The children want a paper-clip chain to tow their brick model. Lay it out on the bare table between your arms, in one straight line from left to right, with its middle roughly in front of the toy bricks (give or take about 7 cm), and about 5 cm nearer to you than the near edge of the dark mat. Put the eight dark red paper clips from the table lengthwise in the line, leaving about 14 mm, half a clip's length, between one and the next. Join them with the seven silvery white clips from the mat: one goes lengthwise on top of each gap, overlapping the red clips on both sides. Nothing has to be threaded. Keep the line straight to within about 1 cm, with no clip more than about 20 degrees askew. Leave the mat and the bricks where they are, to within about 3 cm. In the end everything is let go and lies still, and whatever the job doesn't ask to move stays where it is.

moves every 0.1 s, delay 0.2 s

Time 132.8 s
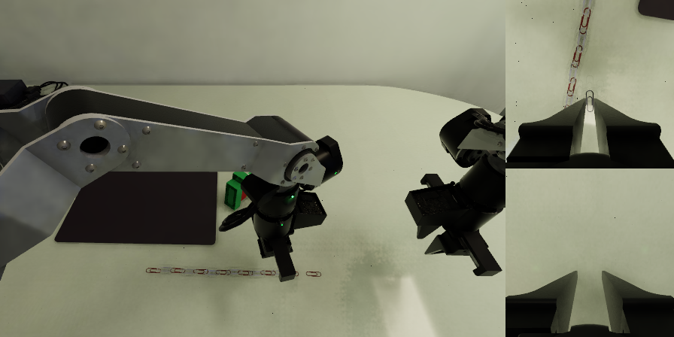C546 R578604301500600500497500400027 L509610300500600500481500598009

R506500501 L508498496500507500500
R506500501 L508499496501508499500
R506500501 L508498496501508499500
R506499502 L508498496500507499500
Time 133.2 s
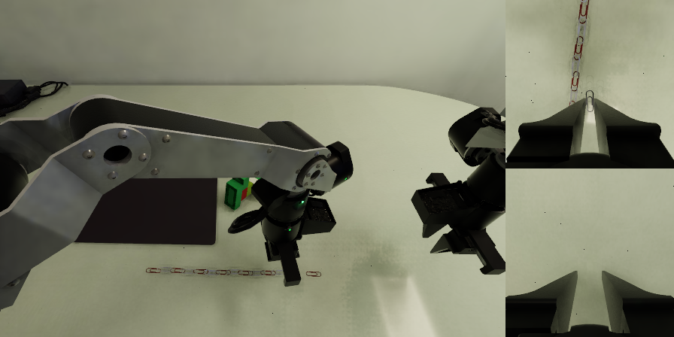C546 R580604301501600500497500400028 L512611299500600500490500599009

R504499501 L506498498500505500500
R502500501 L504496499
L502494499
L502494499
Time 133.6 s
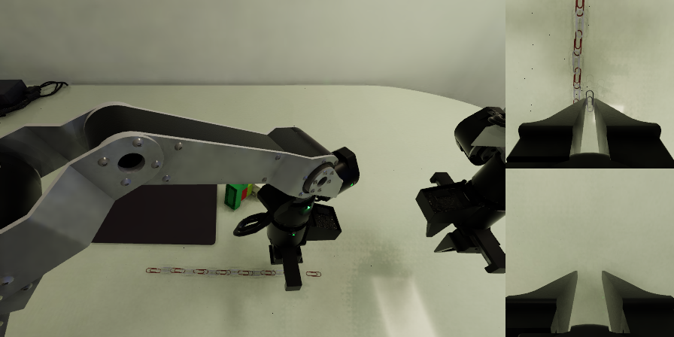C546 R582604301501600500497500400028 L513612298500600500495500600009

L502494499
L502494499
L501495500
L501496500
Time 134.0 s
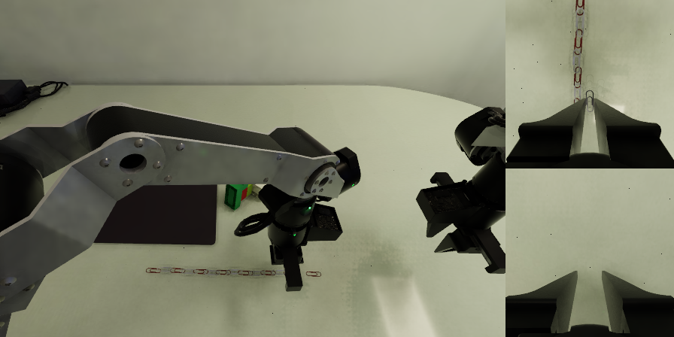C546 R582604301500600500497500400028 L513612298500600500496500600009

L501497500
hold
hold
hold
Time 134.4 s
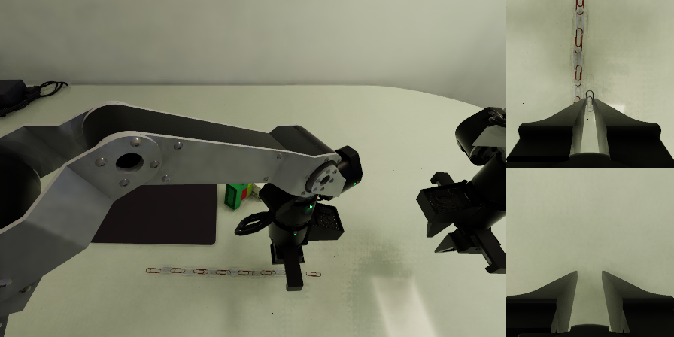C546 R582604301500600500496500400028 L514611298500600500497500600009

hold
L508502496500501500500
L517504492500502500500
L523507490500503500500
L522511489500503500500
L516512492500503500500
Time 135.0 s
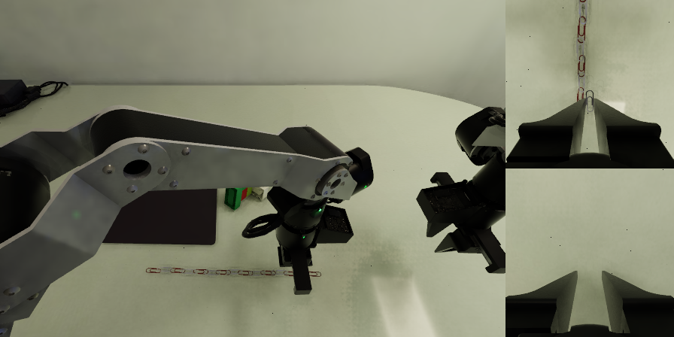C546 R582604301500600500496500400028 L519611296501600500500500600009

L511512495499503501500
L506512498
L502513500
L500510500
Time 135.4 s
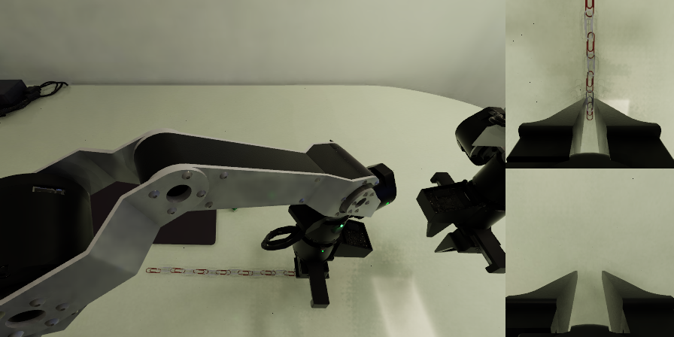C546 R582604301500600500496500400028 L524614294501600500503500600009

L500508500
L499506500
L499505499
L499504499
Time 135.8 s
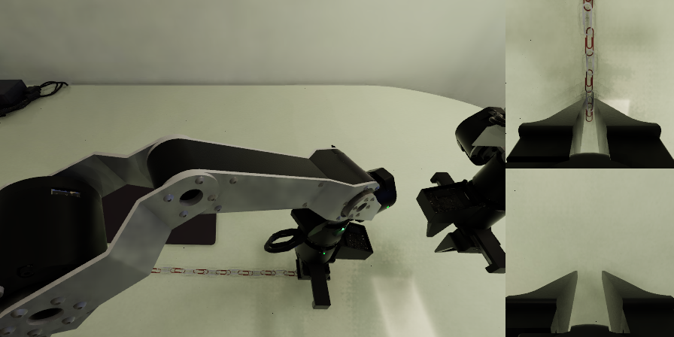C546 R582604301500600500496500400028 L524616294501600500503500600009

L499504500
L499504500
L499504499
L499503499500500500519
L500502500500500500519
L500500500500500500513
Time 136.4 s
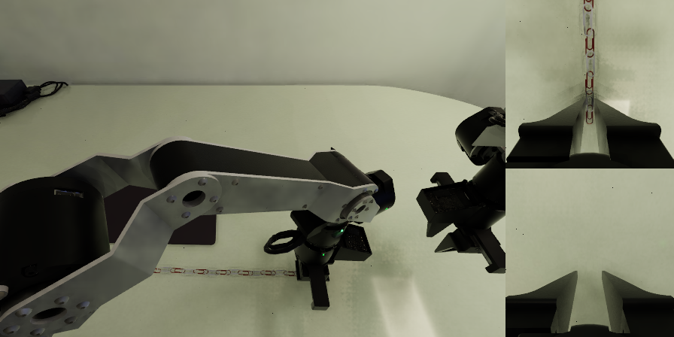C546 R582604301500600500496500400028 L524617294501600500503500600014

hold
L500495500
L500489500
L497482500
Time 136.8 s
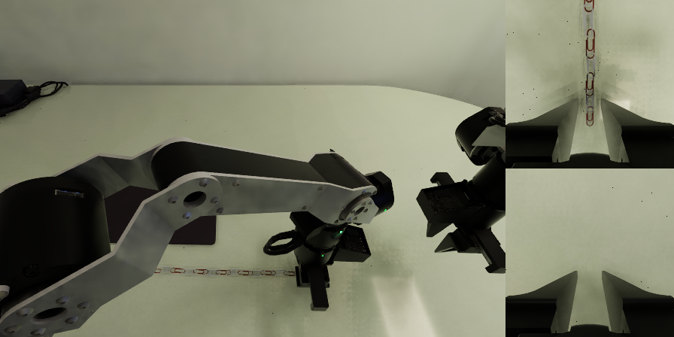C546 R582604301500600500496500400028 L524617293500600500503500600025

L496476502
L485473504
L475474505
L465480506
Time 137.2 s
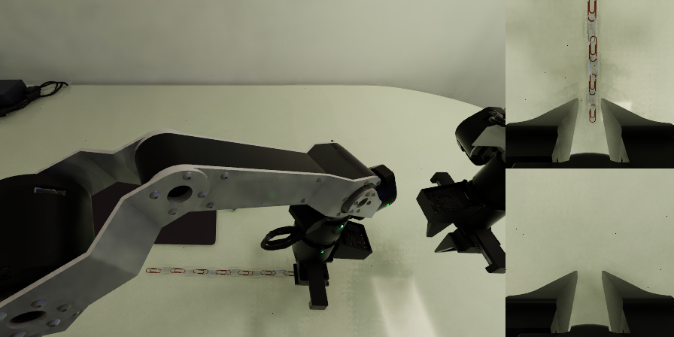C546 R582604301500600500496500400028 L522611293500600500505500600025

L461486506
L463489505
L463492505
L462494505
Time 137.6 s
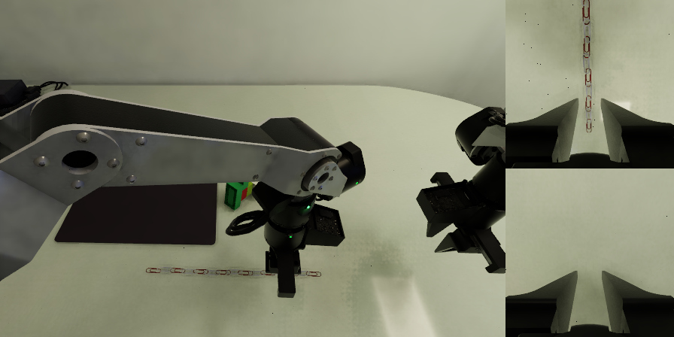C546 R582604301500600500496500400028 L508606295500600500504500600025

L460495505
L473496504
L474497504
L469498504
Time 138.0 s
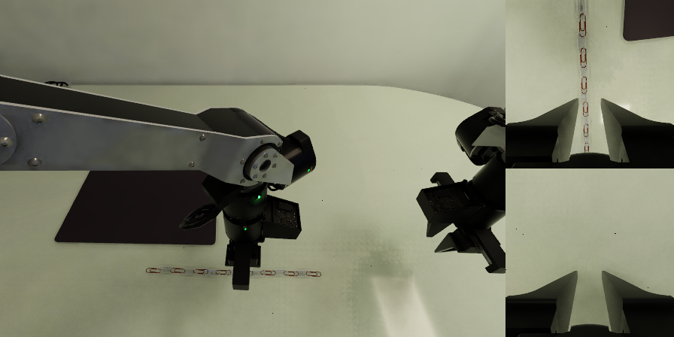C546 R582604301500600500496500400028 L495604297500600500504500600025

L460498505
L474498504
L474498503
L469498504
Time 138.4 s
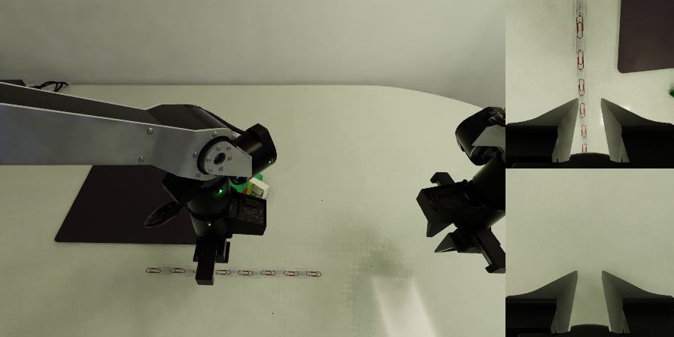C546 R582604301500600500496500400028 L484604298500600499503501600025

L460498505
L474498504
L474498503
L468499504
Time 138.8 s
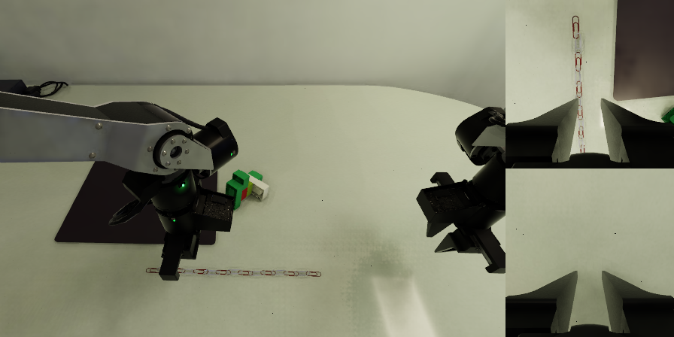C546 R582604301500600500496500400028 L472604300500600499504501600025

L461499505
L475499504
L475498503
L468499504
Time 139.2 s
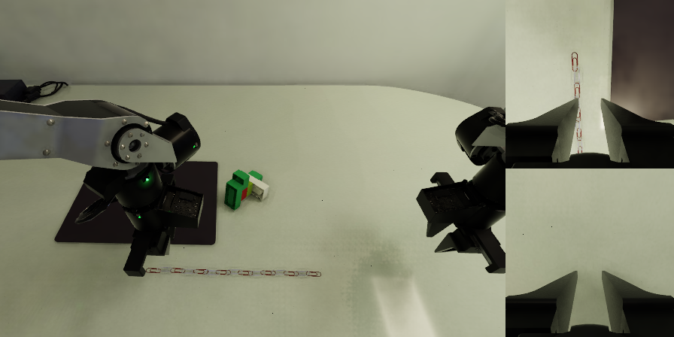C546 R582604301500600500496500400028 L461604301500600499504501600025

L460499505
L474499503
L475498503
L468499504
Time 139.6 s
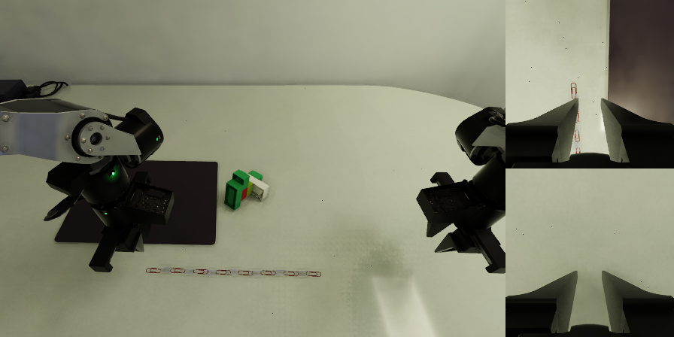C546 R582604301500600500496500400028 L450604302501600499504501600025

L461499505
L474499503501497500500
L478499503501497500500
L478499503
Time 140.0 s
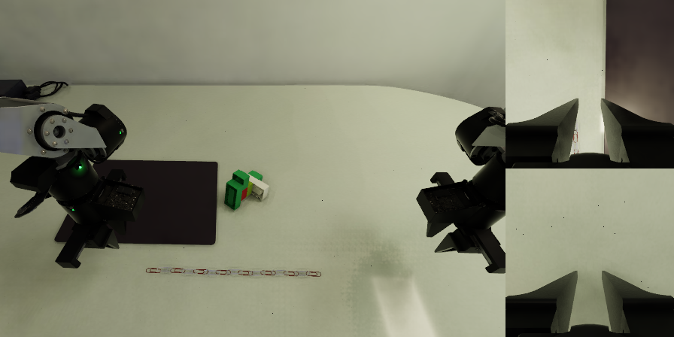C546 R582604301500600500496500400028 L438604304501600499504501600025

L477499503
L481499503
L485499502
L488499502
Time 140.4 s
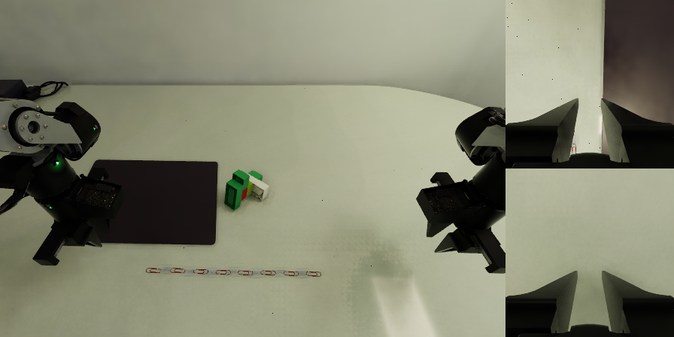C546 R582604301500600500496500400028 L431604305501600499504501600025

L489499502
L490499502
L491499502
L491499502
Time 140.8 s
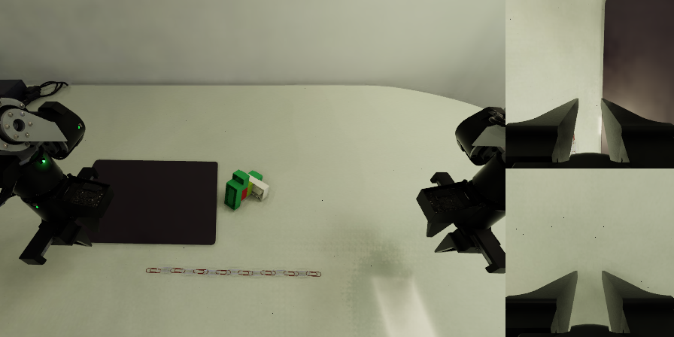C546 R582604301500600500496500400028 L427604305501600499504501600025

L491499502
L494499502
L497499501
hold
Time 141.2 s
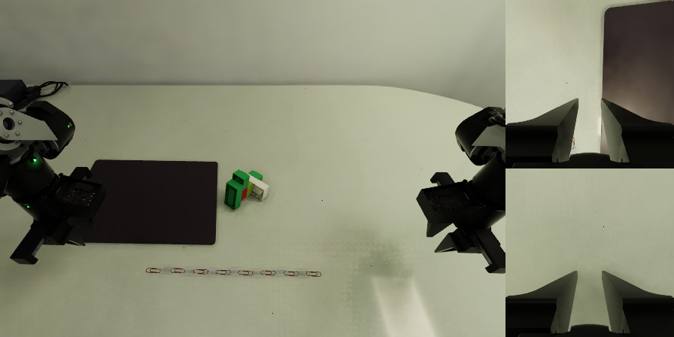C546 R582604301500600500496500400028 L425604305501600500504500600025

hold
hold
hold
hold
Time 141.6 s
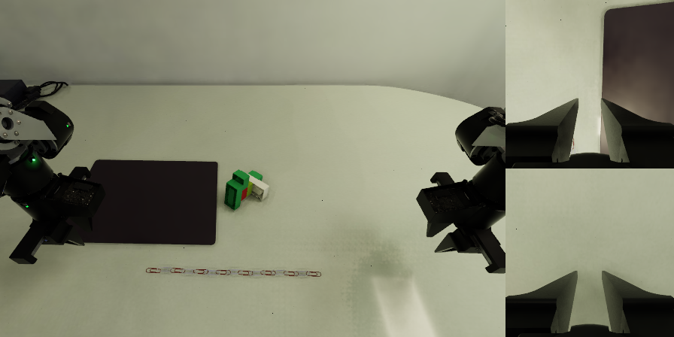C546 R582604301500600500496500400028 L425604305501600500503500600025

hold
hold
hold
hold
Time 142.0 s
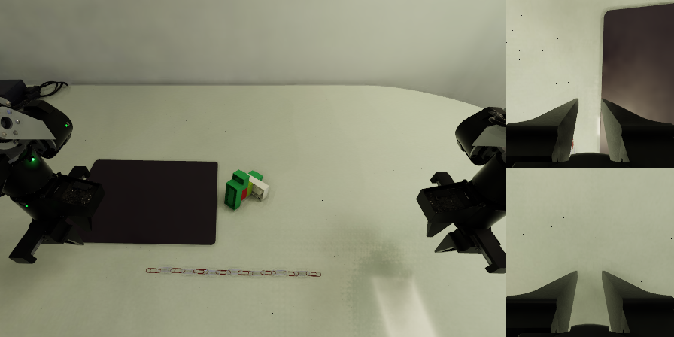C546 R582604301500600500496500400028 L425604305501600500503500600025

hold
hold
hold
hold
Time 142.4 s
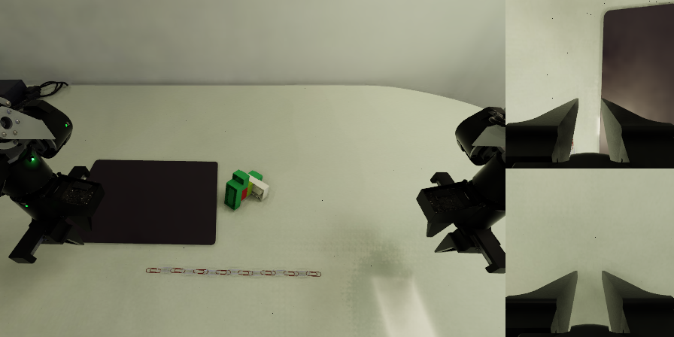C546 R582604301500600500496500400028 L425604305501600500503500600025

done
